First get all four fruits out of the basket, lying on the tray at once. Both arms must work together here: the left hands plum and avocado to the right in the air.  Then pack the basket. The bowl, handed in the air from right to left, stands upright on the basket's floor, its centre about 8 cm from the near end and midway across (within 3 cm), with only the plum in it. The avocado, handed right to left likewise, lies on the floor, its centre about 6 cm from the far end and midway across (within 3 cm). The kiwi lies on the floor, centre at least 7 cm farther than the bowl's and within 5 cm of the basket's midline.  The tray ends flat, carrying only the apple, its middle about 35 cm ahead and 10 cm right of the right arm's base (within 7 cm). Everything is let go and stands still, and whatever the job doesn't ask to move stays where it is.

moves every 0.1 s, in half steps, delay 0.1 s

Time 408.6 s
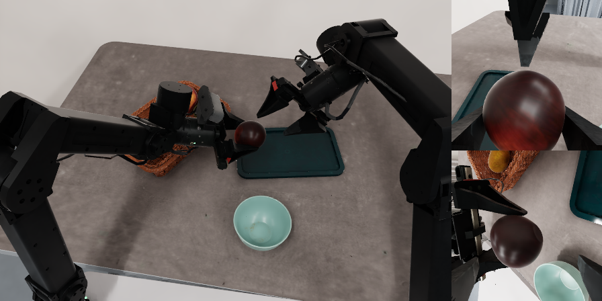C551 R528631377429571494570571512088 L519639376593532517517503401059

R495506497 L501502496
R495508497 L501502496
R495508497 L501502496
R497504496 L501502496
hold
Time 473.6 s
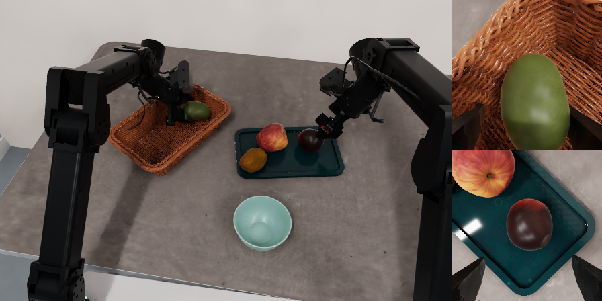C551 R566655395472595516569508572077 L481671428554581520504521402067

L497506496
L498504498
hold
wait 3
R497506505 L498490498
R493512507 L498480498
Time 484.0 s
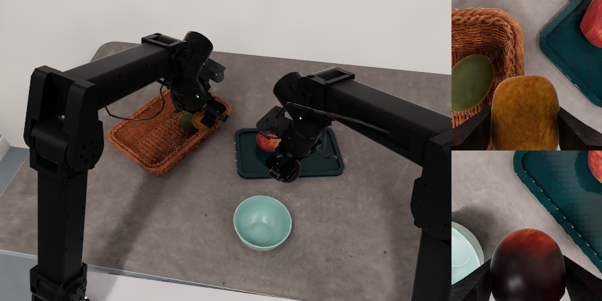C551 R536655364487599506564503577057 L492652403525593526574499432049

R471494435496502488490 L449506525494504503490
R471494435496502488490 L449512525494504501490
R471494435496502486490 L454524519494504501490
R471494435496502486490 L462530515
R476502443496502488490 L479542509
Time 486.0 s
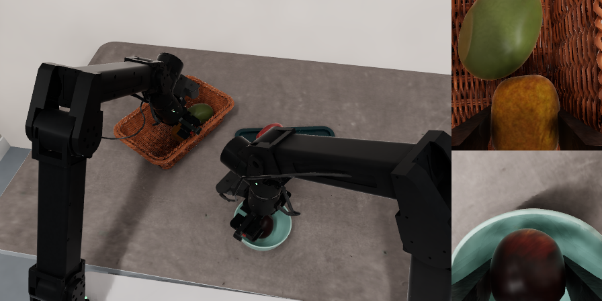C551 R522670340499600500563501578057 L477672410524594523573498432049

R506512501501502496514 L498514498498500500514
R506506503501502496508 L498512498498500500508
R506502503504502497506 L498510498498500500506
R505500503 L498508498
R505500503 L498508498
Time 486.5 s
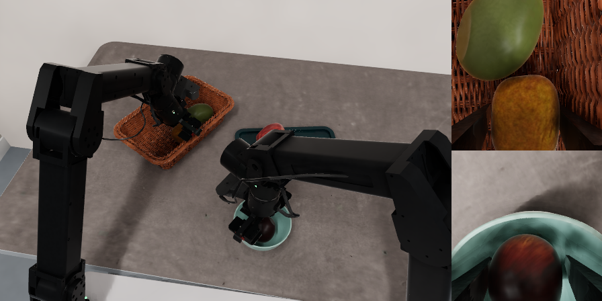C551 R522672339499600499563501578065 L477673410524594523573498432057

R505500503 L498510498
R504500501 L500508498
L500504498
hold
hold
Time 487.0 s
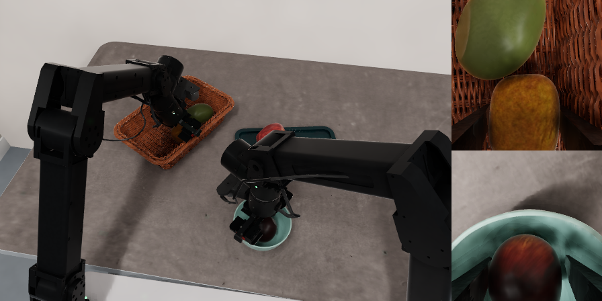C551 R523672340500600501564499577065 L477674410524594523573498432057

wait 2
R500490500 L500496500
R500482500 L500490500
R500454500 L500476498
R500430498 L498462498
R504414497500502500500 L498438498
R509412493500504502500 L495424497
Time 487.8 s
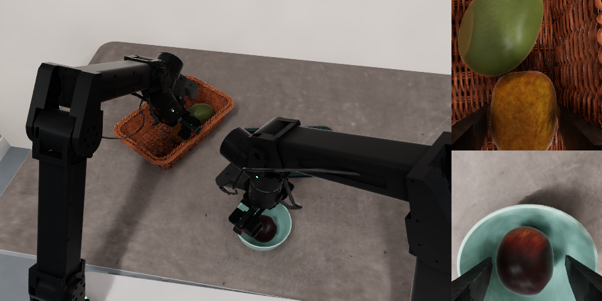C551 R522662341499600502564499577065 L477670410524595522573497432057

R519440491505512507464 L497420492502498500500
R525466492510518515464 L496422486500496500500
R528494496515524520477 L499434482500488500500
R525504503518528526495 L503444477500482500500
R523508505520530527500 L508456471500474502500
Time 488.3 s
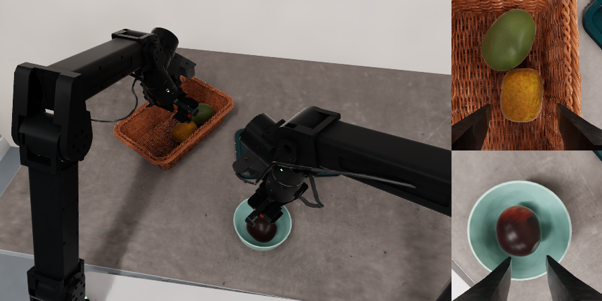C551 R528652339491599511573499569030 L477654408524594524576497435057

R521506505522530529500 L510464468500468502500
R519506505522530529500 L512470468500466502500
R519504507522530529500 L510470468500464502500
R509500509515518520500 L503478481500476502500
R509498507513516518500 L502480484500478502500
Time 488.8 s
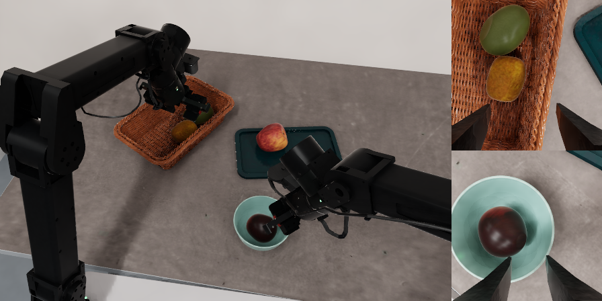C551 R534655338477593530586505551030 L480647401517595528588498452057

R511500507515516518500 L500482484503478504500
R515502504513518518500 L505478481503478504500
R505498507510512513500 L502482488502486502500
R505496507510512511500 L499484492502486502500
R509498507512512512500 L499484492502486502500
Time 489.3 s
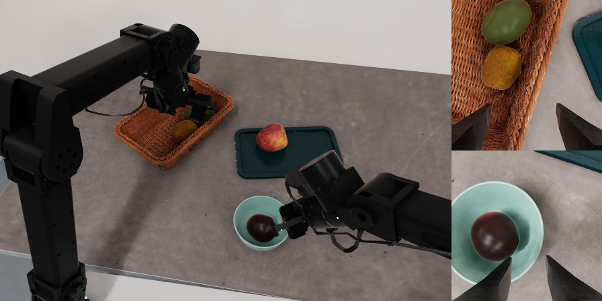C551 R537656337471587540590511542030 L481645397513595529593499464057

R513500506512514512500 L501482490502486502500
R511498507512514512500 L501482490502488502500
R509496507512512511500 L499482492504488501500
R509496509512512511500 L501484494504488501500
R505496507507508507500 L499486496505492503500
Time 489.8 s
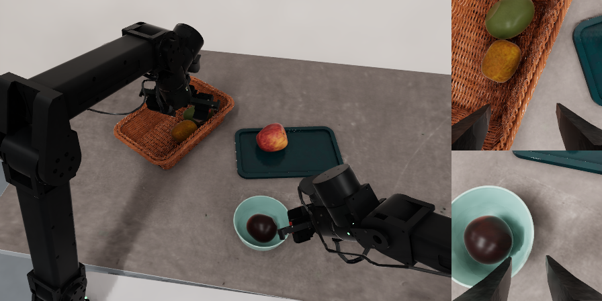C551 R540657337468581548592515535030 L482643395510595530596499472056

R501494508505504503500 L496490499503496504500
R499494506 L494490501
R501496506 L496490503
R501496506 L496492503
R499496506 L496492503
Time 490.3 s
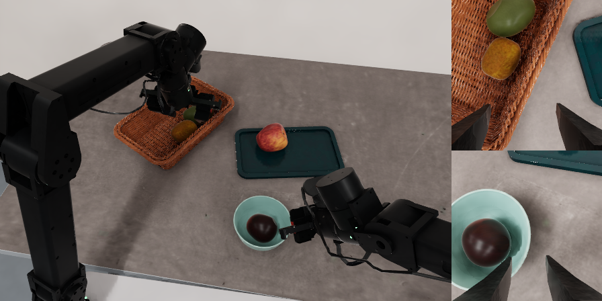C551 R540657337468580550593517533030 L482642394509595530596500473056

R499496504 L496492503
R500498502 L498494502
hold
hold
hold
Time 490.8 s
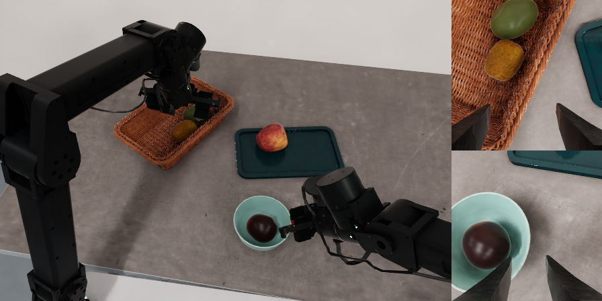C551 R540656338468579551593517533030 L482641394508595531597501474056

hold
R499506504
R497512506
R493524511
R490530516
R487534520
R483532523
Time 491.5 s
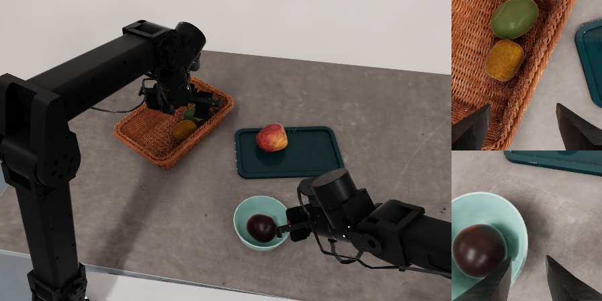C551 R539661340469580551593516532030 L482641395508595531597501474056

R483530523
R485526520
R488520514
R489514508
R492508503500498502471
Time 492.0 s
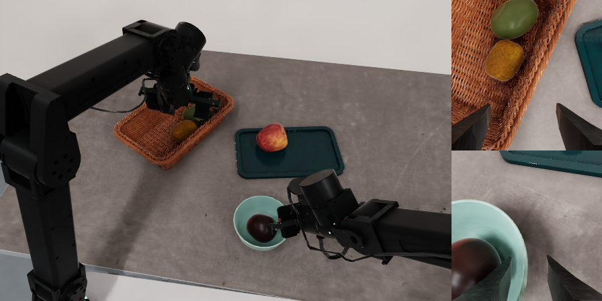C551 R537667345469580552593516532030 L482641395508595531597501474056

R496504499498498502471
R498502498498498502484
R499504496498498500495
R499504496498498498495
R499504496498498498495
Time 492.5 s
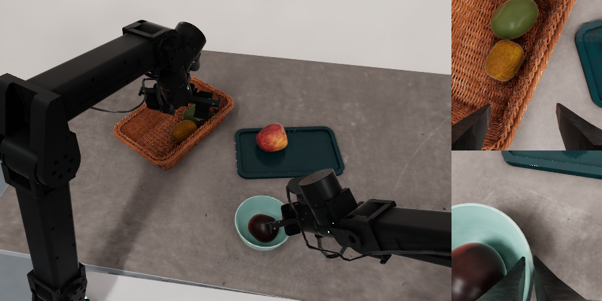C551 R536668346467579552593517532006 L482641395508595531597501474056

R499498496
R501492496
R501474496
R498456498
R496438503
R496434501
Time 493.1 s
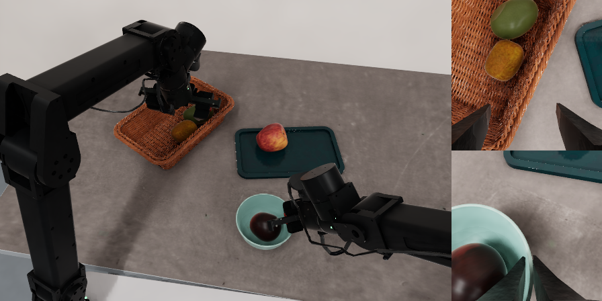C551 R536663345468580551593516533006 L482641395508595531597501474056

R498448500
R498462498
R498480498
R498488500
R496492503
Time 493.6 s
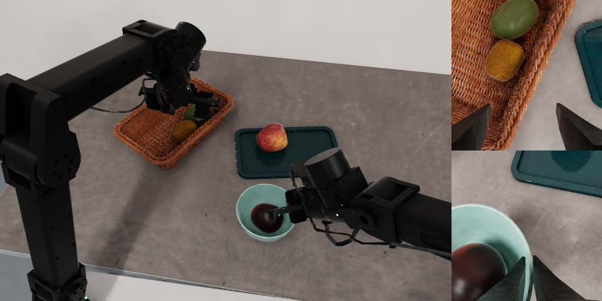C551 R536654345468580550593516533006 L482641395508595531597501474056

R496492503
R497492505
R497492505
R496492503
R496494503
hold
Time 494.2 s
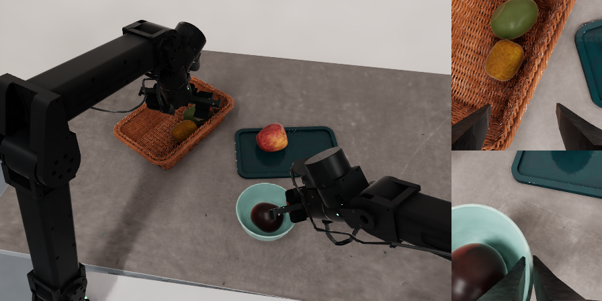C551 R536654345468580551593516533006 L482641395508595531597501474056

hold
hold
L499504504500504498519
L499506510502508498519
L497514525501520496511
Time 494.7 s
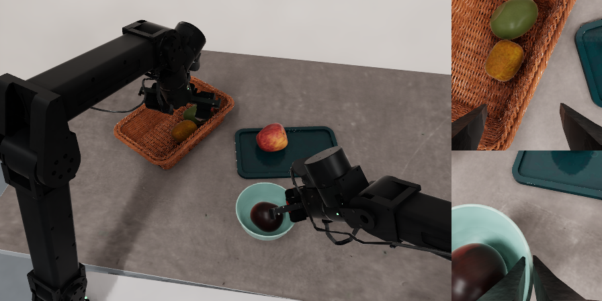C551 R536653345468580551593516533006 L482641395508595531596501473068

L499520535501530496500
L498526545501538496500
L500528546503542494500
L501526548503544494500
L501528548503546494500
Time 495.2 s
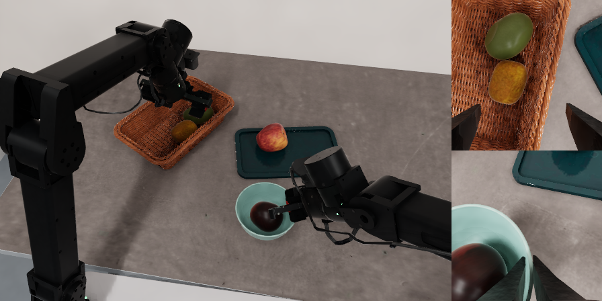C551 R536653345468580551593517533006 L480646403518594530588498452074

L502528546503546492500
L500528544503546492500
L502526542503544492500
L501524534501538494500
L503522524499530494500
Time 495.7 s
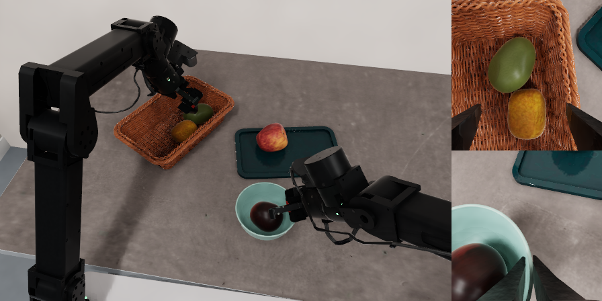C551 R536653345468580551593517533006 L479651415531592525569497427074

L502520518499526496500
L502516514499522496500
L501516510497520496500
L501514508497516494500
L503516508497514494500
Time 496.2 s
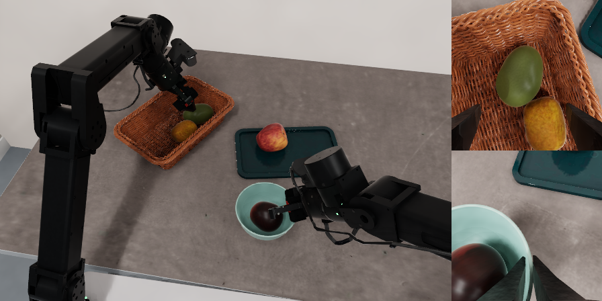C551 R536653345468580551593517533006 L479654420536591521556497417074

L503514508497514494500
L503514508497516494500
L503512504497512496500
L502512498495506497500
L503508495495504497500
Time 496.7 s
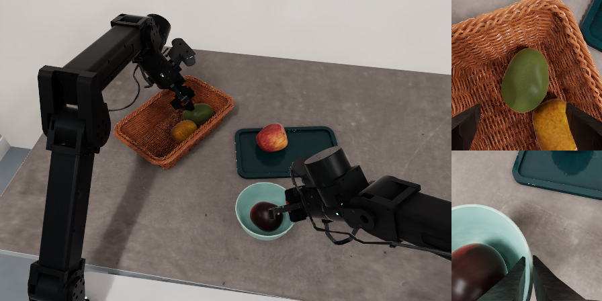C551 R536653345468580551593517533006 L478655423539591518549496413074

L503508495495502497500
L503508495
L503508495
L502508498
L502506498
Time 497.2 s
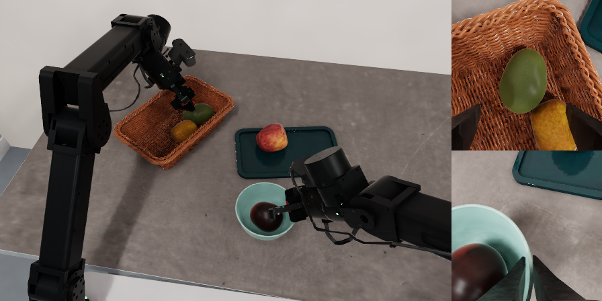C551 R536653345468580551593517533006 L479656422540590517548495413074

hold
hold
hold
L502508502502504498500
L506516503502506498500
L514532510504508497500
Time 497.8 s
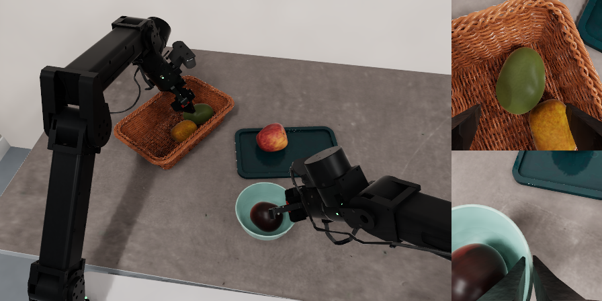C551 R536653345468580551593517533006 L479657422541590515547494412074

L518546516506508497500
L526556515504506499500
L530554514
L528544512
L520536511
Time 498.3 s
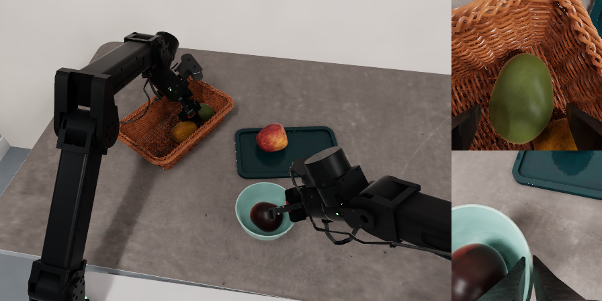C551 R536653345468580551593517533006 L484668424542589514542494410074

L512524511
L507518509
L505508505502498502460
L501504504502498502460
L501502504500498502460
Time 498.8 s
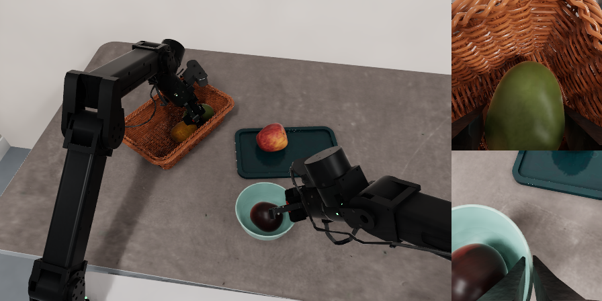C551 R536653345468580551593517533006 L486673425543589515542495410060

L500500502500498502460
L498500502500498502460
L498500502500498502460
L498494502
L498488502
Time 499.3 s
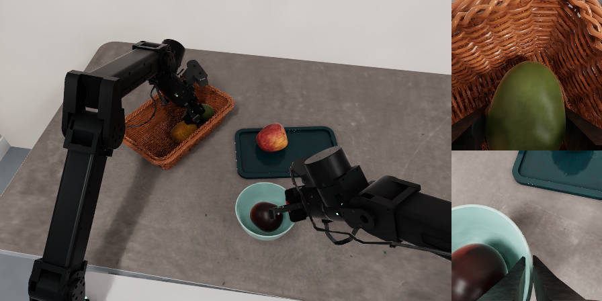C551 R536653345468580551593517533006 L486673425543589515543495410058

L499478504506506499490
L499472508510512497490
L496472517516522496490
L495472523521528493490
L493484525525534492490
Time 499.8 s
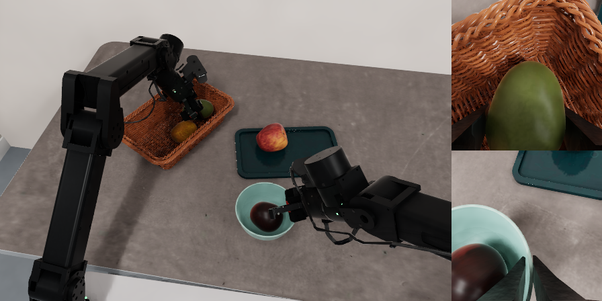C551 R536653345468580551593517533006 L485669427544588517536500407058

L495496525525536494490
L499504522522530495490
L500510516515524494490
L502506512511516494490
L501506508507510495490
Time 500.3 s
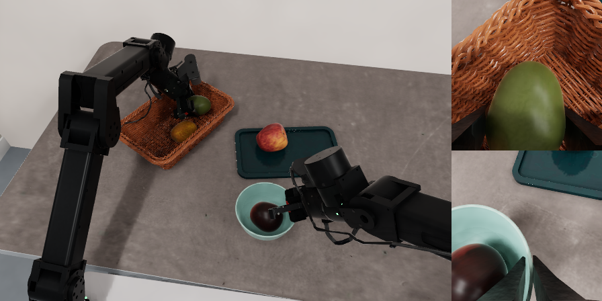C551 R536653345468580551593517533006 L484670432550584520516514402058

L503508504503504495490
L504512501
L502510502
L502508502
L502504502502502498514
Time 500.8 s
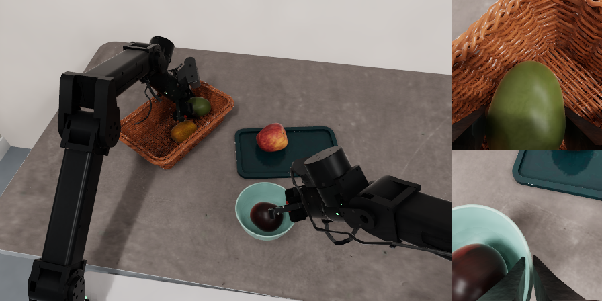C551 R536653345468580551593517533006 L484672432551583521514516402058

L502502502500502498513
L502500500500502498511
hold
hold
hold
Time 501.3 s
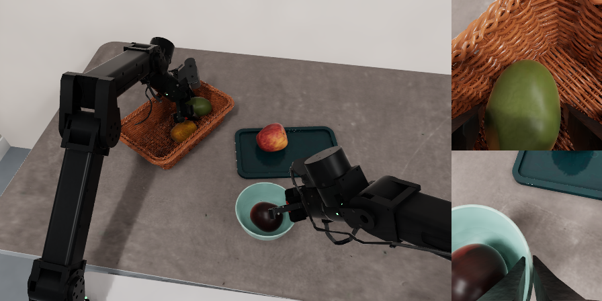C551 R536653345468580551593517533006 L484673433551583521514516402069

hold
hold
hold
hold
hold
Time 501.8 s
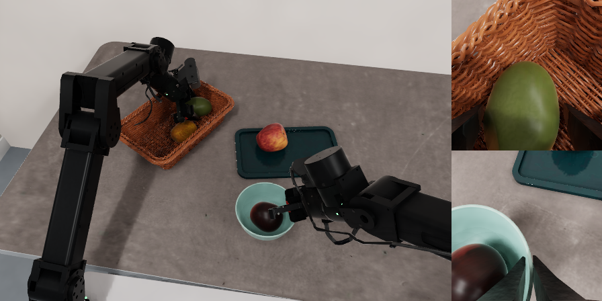C551 R536653345468580551593517533006 L484673432552583520513516402069

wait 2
L498492500
L498484498
L494456497
L493430495
L488420489498494500500
L487430482490488501500
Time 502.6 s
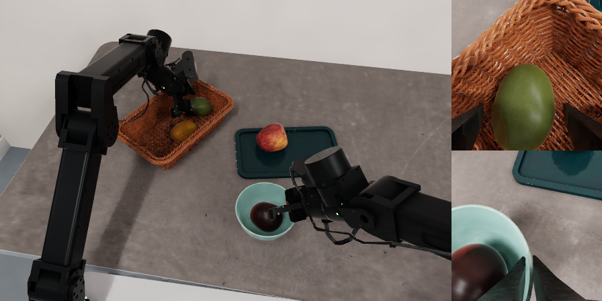C551 R536653345468580551593517533006 L483665432552583520513515402069

L484460472480478505500
L481482466473470506500
L481492466471466508500
L483494466471466508500
L483490466471466510500
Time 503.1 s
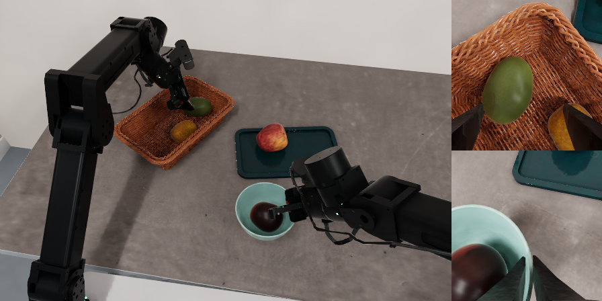C551 R536653345468580551593517533006 L480658425547587514530499405069

L485488466471464510500
L485490468473466510500
L486492470477470509500
L489492477483476506500
L490492483487480506500
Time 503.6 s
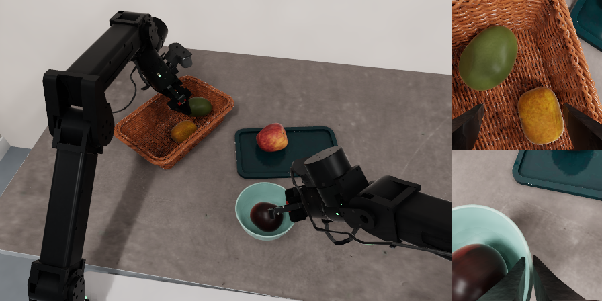C551 R536653345468580551593517533006 L477657418539592505552482417069

L492492485487484506500
L492492485489484506500
L492496485487484506500
L490500485489486506500
L492498489491488505500
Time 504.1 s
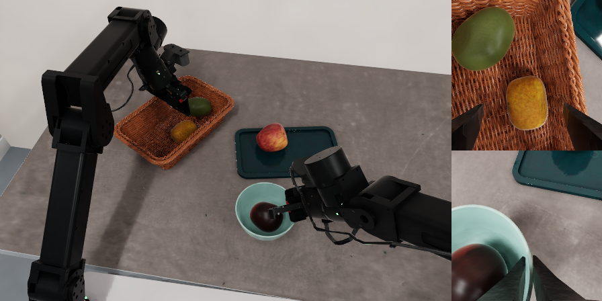C551 R536653345468580551593517533006 L475655414537593500562475426069

L493500493493492505500
L494498499499494504500
L496502501
L496502503
L497496505
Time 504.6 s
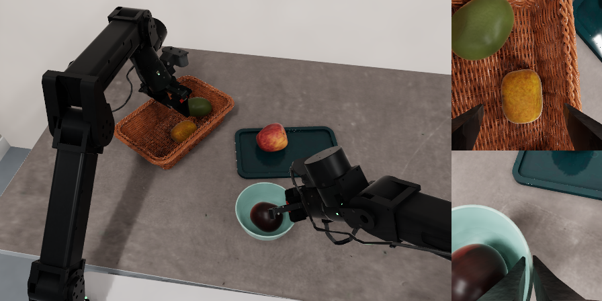C551 R536653345468580551593517533006 L475655412536593497566473430069

L497496505
L498496502
hold
hold
hold
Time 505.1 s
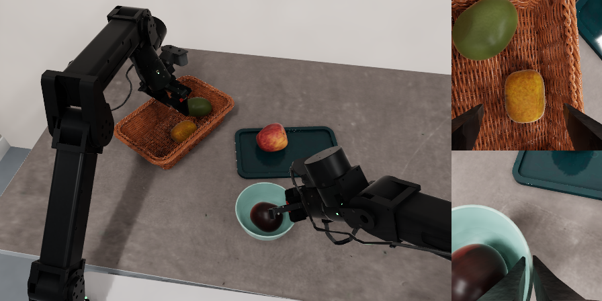C551 R536653345468580551593517533006 L474655413535594499566474430069

hold
L499510496498500500494
L501518494498500502494
L503538490
L506552487498500502500
L509558491
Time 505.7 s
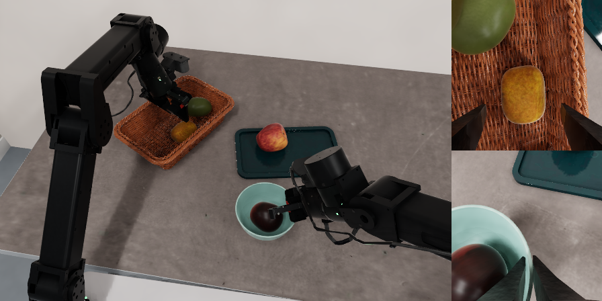C551 R536653345468580551593517533006 L474660411533594497567474430064

L511556494
L510546497
L508536499
L506522501
L504514501
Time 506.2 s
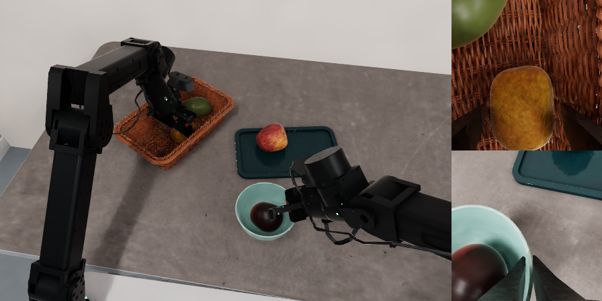C551 R536653345468580551593517533006 L476672408533594496567474430064

L502506502500500498460
L500502500500500500460
L500500500500500500460
L500502500500500500460
L500502500500500500460
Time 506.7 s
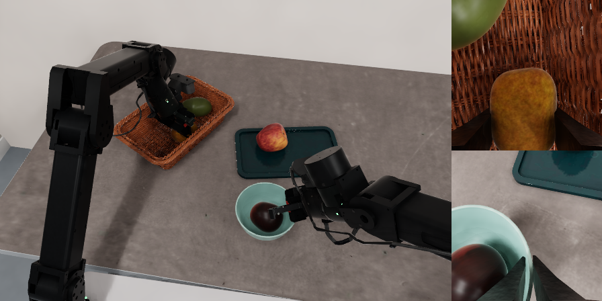C551 R536653345468580551593517533006 L477673408533594497567474430044

L500502500500500500460
L500502500500500500460
L500494500
L500488500
L505478509502492500490
L511474519504488499490
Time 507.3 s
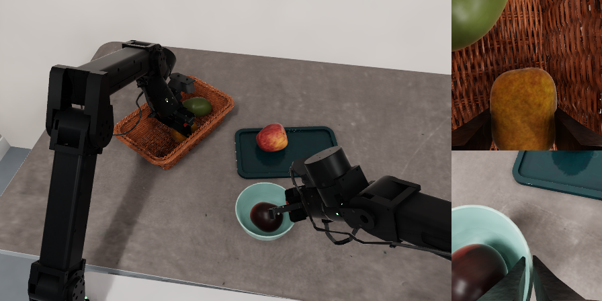C551 R536653345468580551593517533006 L477672409533594497567474431044

L515482524508484499490
L515494522508484499490
L513502520506486499490
L508500517504490499490
L506506513504492499490
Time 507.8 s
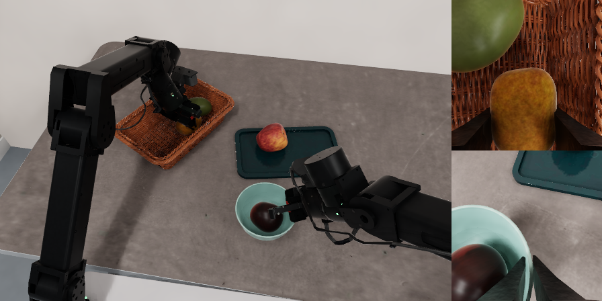C551 R536653345468580551593517533006 L480669413533594505574477437044

L503514510504494501490
L503518508
L503510508
L503510506
L500512502
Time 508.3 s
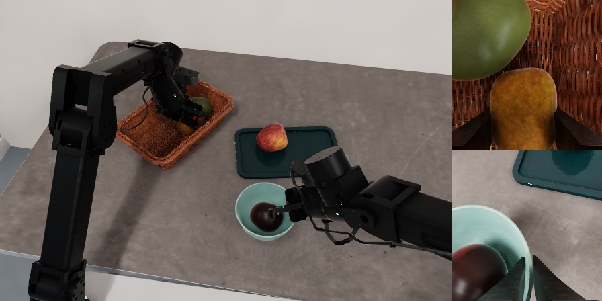C551 R536653345468580551593517533006 L481671415533594508576479439044

L500510502500500500519
L500508502500500500519
L500506502500500500516
L500504502
L500506500
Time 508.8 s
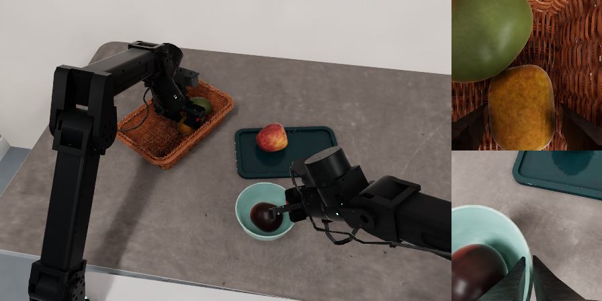C551 R536653345468580551593517533006 L481672415533594509576479439061

L500506500
hold
hold
hold
hold
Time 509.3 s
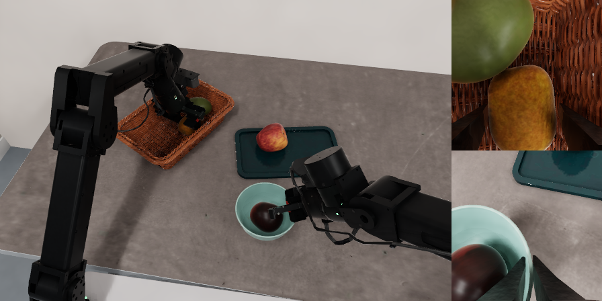C551 R536653345468580551593517533006 L481673415533594508576479439061

hold
L497494496
L495490495
L484480488501500504500
L475468483499500508500
L460468477499502520500
L449474471496504529500
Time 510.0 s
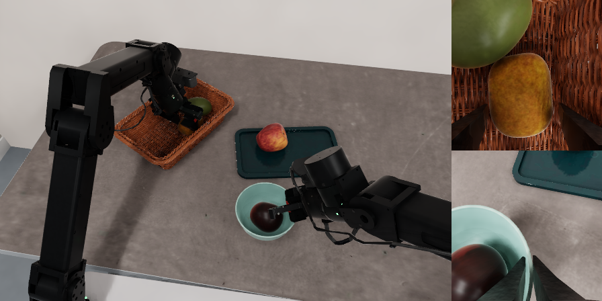C551 R536653345468580551593517533006 L478670412529595507577481439061

L441482466497506535500
L440486462495506535500
L442490458498504529500
L443494455499504520500
L445494455499504510500
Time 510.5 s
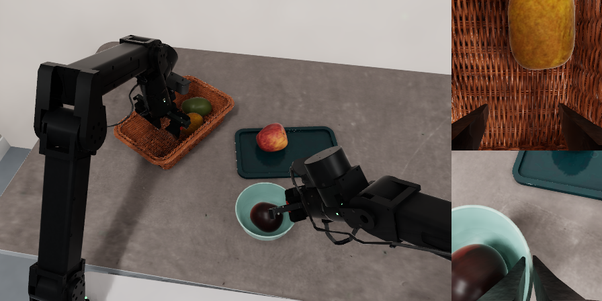C551 R536653345468580551593517533006 L466668404507600503578497437061

L444496461
L464496477
L475496483
L477496479
L475494479
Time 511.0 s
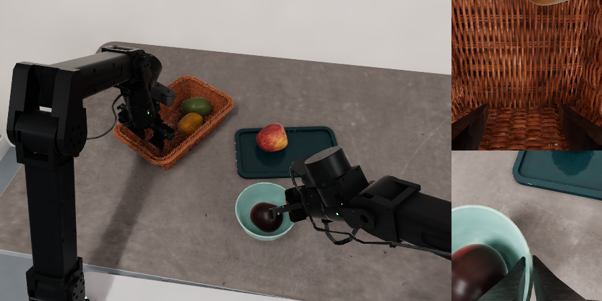C551 R536653345468580551593517533006 L457668395504600502577499436061

L480492485
L486492488
L486492488
L486492490
L486494486
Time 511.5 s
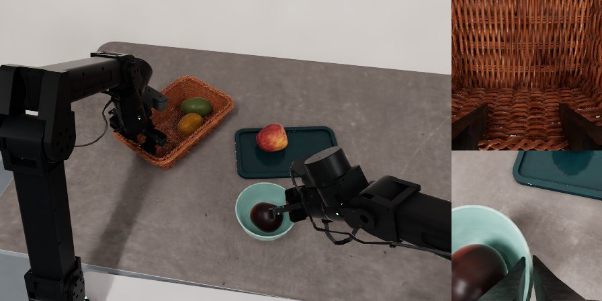C551 R536653345468580551593517533006 L453668392504600503577499436061

L486494486
L486496486
L490494489
L490494489
L490494487
